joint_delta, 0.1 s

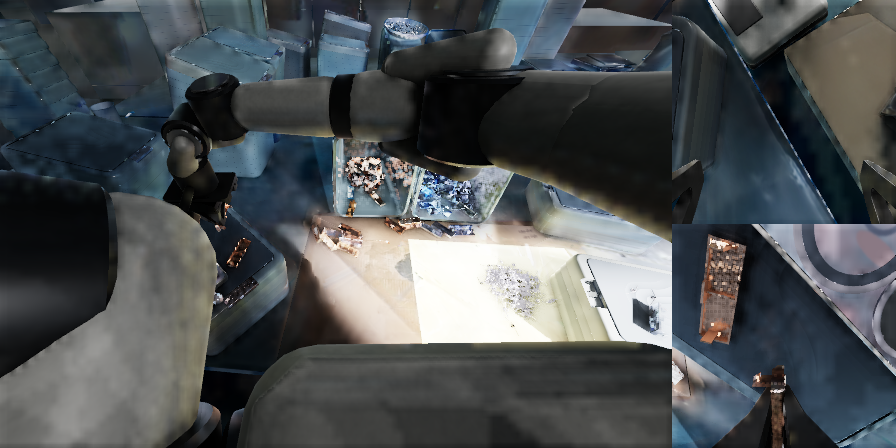R joints -79 -21 -71 -63 -18 -15 -83, 405 284 182, 8 1 -100, 0 100 1, 5. L joints -28 134 -46 -91 51 -89 -99, 194 480 302, -21 -31 -93, -82 58 0, 89. Torso joints 555. Base. Camera 64 61 531, 68 0 -73, -1 -100 -1

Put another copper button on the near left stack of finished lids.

R513467499539486493502495 B500500500
